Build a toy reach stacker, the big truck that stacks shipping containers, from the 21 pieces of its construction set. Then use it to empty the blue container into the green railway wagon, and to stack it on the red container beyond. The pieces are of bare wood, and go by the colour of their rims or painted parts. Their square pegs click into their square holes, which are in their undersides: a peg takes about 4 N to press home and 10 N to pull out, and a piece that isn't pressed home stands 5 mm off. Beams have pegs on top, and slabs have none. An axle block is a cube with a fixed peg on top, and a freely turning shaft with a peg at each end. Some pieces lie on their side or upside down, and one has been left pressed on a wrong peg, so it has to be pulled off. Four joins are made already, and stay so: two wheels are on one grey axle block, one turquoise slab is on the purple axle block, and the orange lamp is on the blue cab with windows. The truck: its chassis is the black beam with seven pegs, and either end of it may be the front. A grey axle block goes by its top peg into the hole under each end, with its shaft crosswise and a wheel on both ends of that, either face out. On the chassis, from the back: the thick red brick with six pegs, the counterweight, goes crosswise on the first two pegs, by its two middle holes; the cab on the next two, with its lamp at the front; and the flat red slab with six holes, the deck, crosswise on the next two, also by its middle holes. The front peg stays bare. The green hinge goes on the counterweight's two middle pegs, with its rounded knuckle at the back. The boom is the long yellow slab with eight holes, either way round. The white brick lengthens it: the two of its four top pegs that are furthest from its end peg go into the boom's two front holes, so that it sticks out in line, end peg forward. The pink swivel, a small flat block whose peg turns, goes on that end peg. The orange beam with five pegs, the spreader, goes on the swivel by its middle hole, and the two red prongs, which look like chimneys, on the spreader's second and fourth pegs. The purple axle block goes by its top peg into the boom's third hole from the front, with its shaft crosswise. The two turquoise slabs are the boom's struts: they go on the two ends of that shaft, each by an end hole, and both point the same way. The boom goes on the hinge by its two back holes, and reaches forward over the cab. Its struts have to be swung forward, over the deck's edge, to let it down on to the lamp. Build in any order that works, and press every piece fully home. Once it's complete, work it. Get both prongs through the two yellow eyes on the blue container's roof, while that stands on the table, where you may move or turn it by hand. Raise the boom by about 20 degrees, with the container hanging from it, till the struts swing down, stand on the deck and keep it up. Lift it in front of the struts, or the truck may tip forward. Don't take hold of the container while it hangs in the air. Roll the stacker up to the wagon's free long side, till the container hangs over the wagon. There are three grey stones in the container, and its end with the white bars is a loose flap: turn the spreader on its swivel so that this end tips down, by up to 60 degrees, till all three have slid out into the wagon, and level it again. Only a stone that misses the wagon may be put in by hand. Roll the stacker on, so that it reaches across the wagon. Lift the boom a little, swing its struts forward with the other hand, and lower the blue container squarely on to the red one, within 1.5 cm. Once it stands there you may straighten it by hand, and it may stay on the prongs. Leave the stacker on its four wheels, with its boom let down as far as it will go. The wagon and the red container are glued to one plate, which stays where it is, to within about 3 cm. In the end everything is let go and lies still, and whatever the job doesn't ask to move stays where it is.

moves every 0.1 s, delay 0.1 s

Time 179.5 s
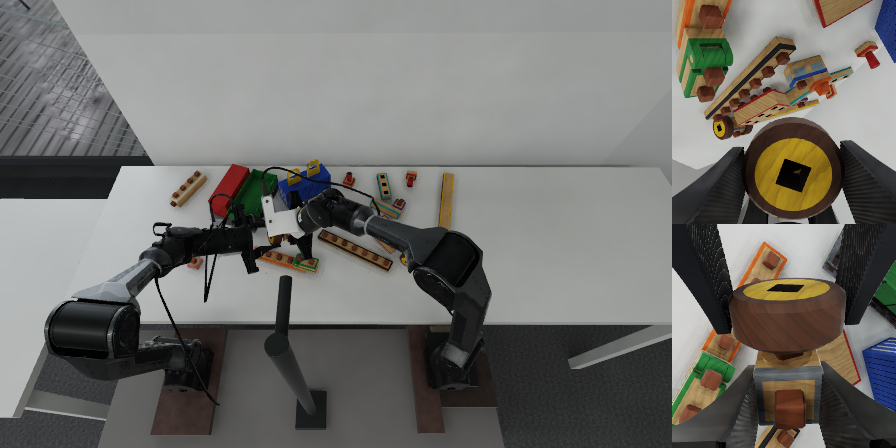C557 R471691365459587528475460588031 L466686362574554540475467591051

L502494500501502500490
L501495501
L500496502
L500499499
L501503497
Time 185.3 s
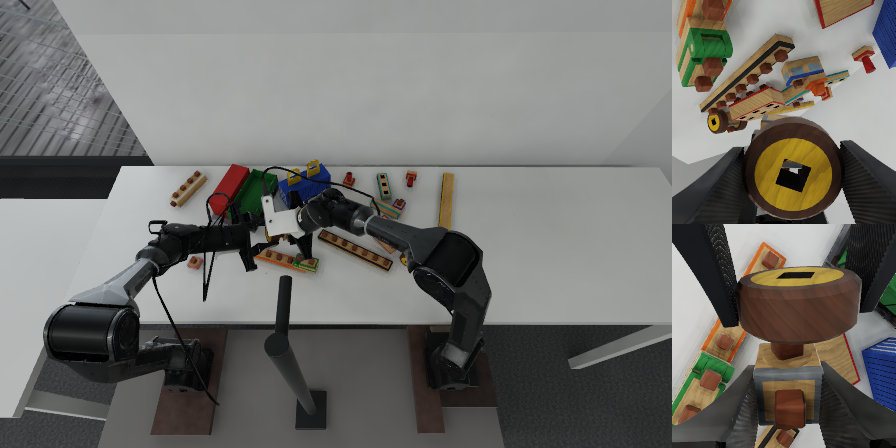C557 R471691366459587528476460588031 L464684362574554540471472592051

L500503497497501499490
L501502498
L502501499
L503501500
L504501499
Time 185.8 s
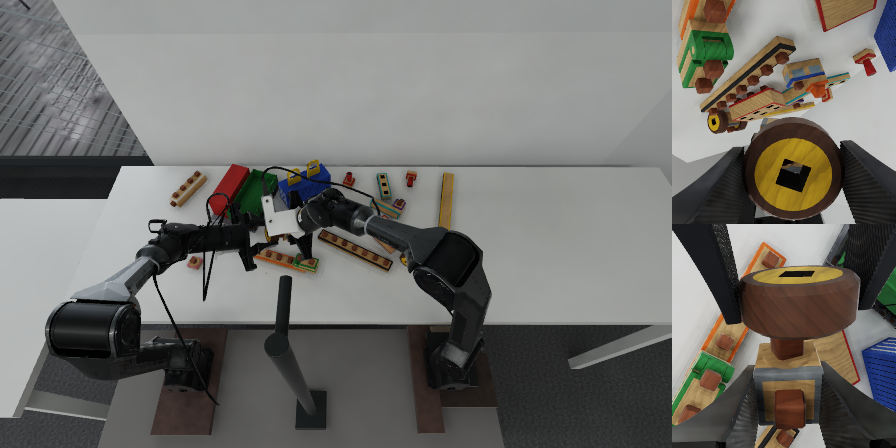C557 R471691366459587528476460588031 L464685363574555539471474592051

L504502498
L503504497
L502502497
L502502496
L502501495
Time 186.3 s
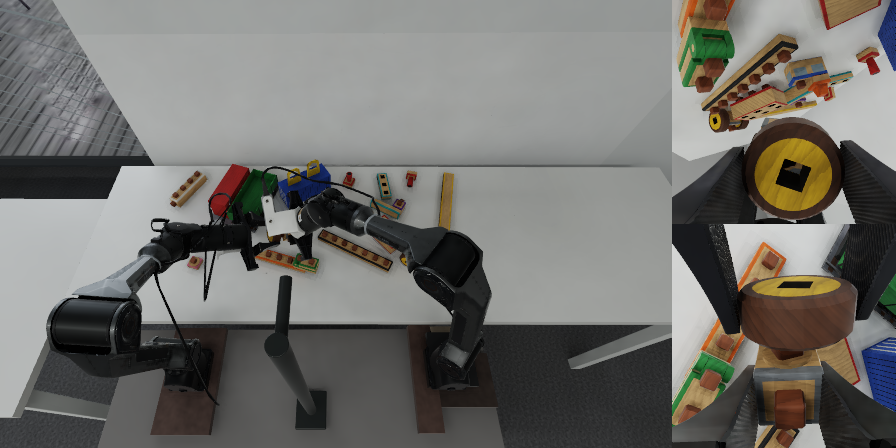C557 R471691366459587528476460588031 L465686363575554538471474592051

L502500495
L501499496
L501498496
L501497497
L502497497
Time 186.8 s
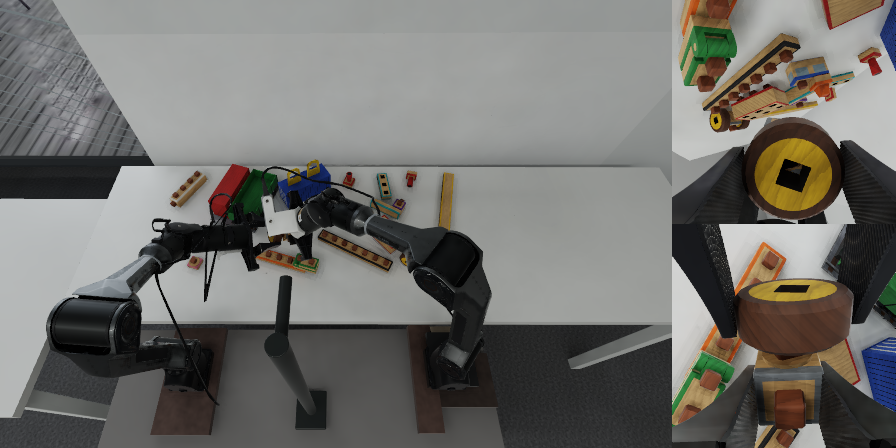C557 R471691366459587528476460588031 L465686362575555538471475592051

L501497498
L500497499
L500498499
L500500499
L499501498
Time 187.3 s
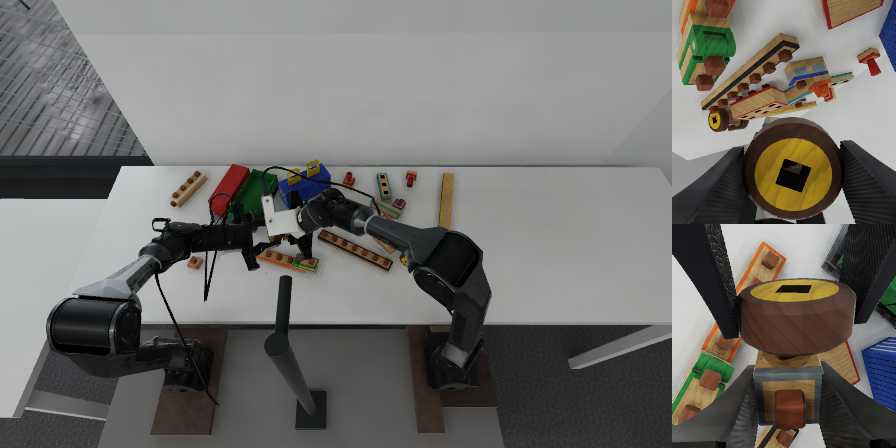C557 R471691366459587528476460588031 L466685363574555538471475592051

L499502498
L499502497
L499502497
L500501497
L501500497
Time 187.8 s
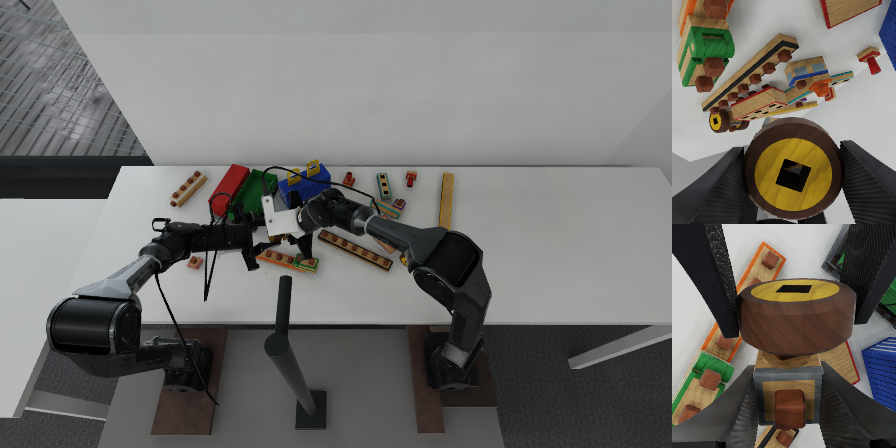C557 R471691366459587528476460588031 L465686363574555538472474592051

L501500497
L501500497
L501500497
L501500497
L501500497
L501500497
L501500497
L501500497
L501500497
L500500498
hold
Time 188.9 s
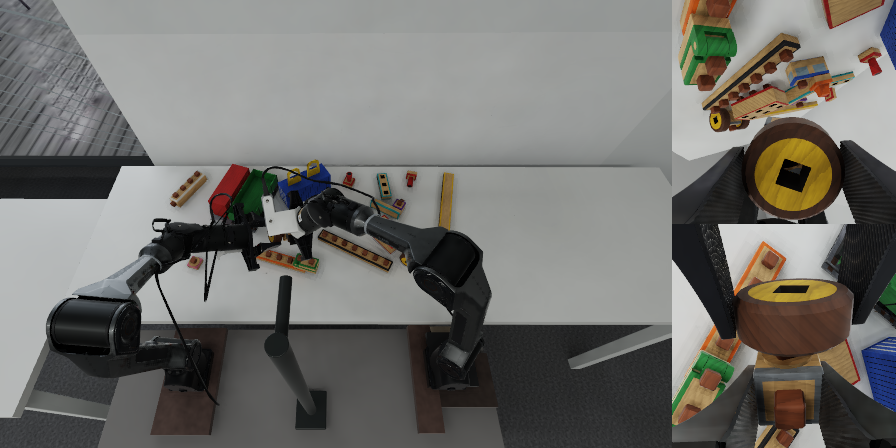C557 R471691366459587528476460588031 L466686362575555538471475592051

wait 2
L497499499
L494498498
L492497497
L492497497
L493498497
L495499498
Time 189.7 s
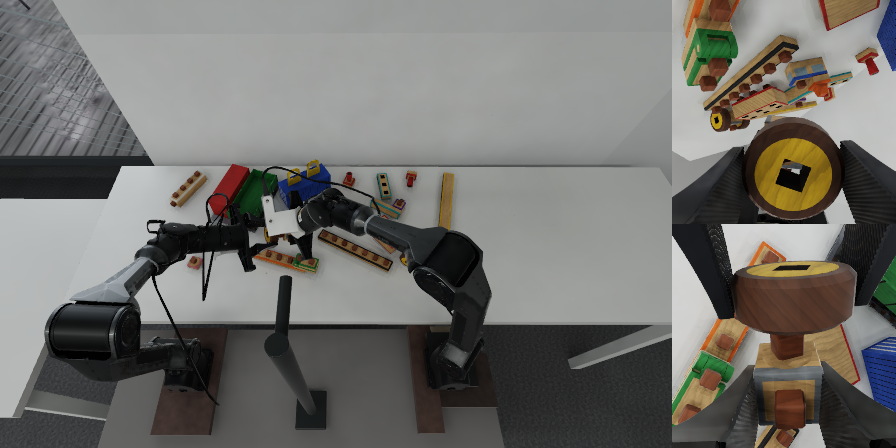C557 R471691366459587528476460588031 L463685362574555538471474592051

L497499499
hold
hold
hold
hold
hold
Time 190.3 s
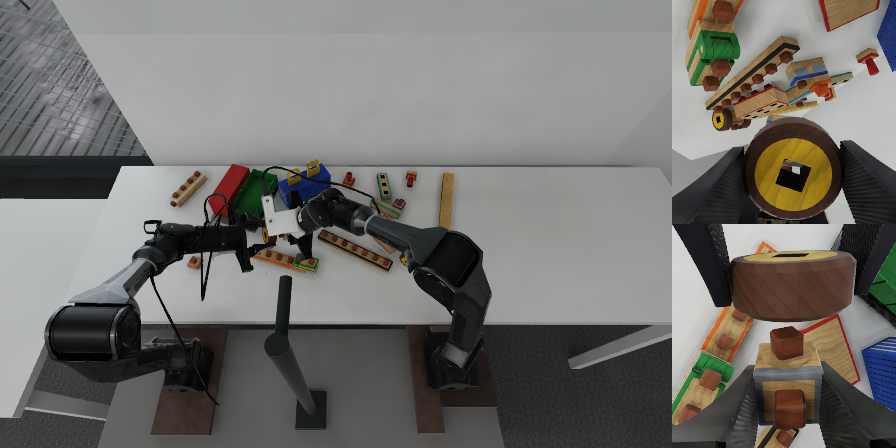C557 R471691366459587528476460588031 L463685361575555538472475592051

hold
hold
L503499501
L506498502501500500490
L508498503
L506498505
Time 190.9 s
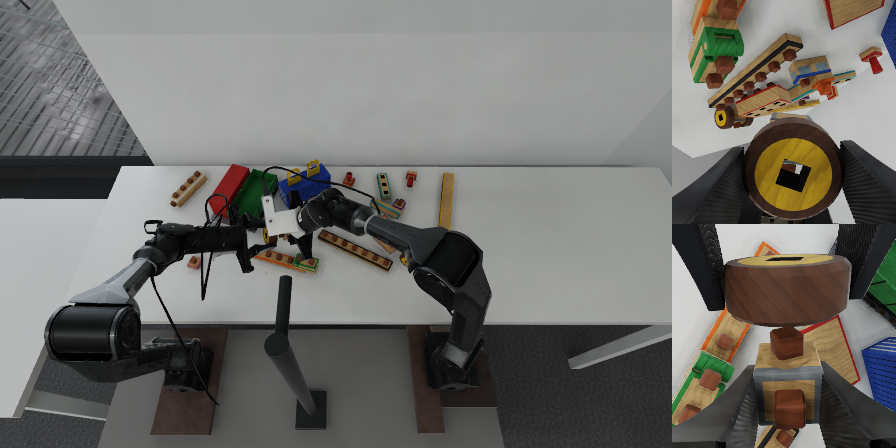C557 R471691366459587528476460588031 L464684360575555536473475593051

L502498506
L502499507
L503500507
L504500506
L504501505
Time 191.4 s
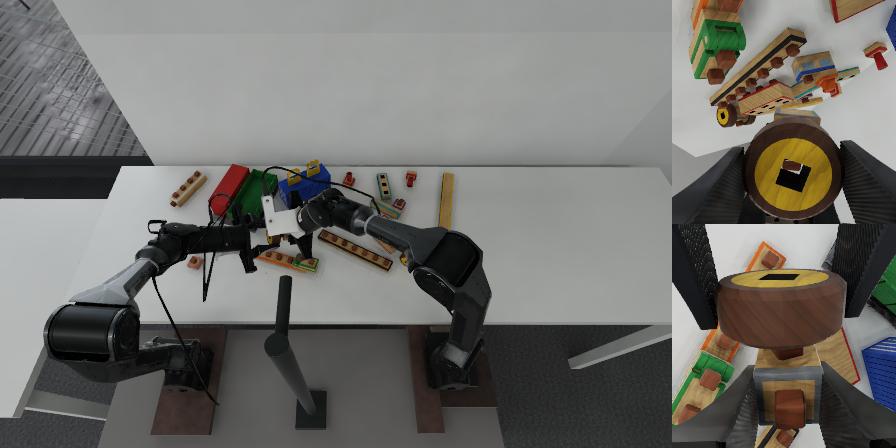C557 R471691366459587528476460588031 L466684360576554537473475593051

L503501505
L501501505
L500501505
L499502505
L499502505
L499502505
